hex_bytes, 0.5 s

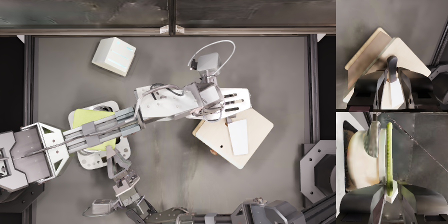R -162 713 -66, -53 -1 85, 0 -100 -1, 13. L 139 685 31, 42 91 -4, 90 -41 14, 15. Camera 814, -1 100 4, 100 1 0

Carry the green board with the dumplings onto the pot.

7FF7FC7FF7EA7F580297B7FF8037F7800800800A3F
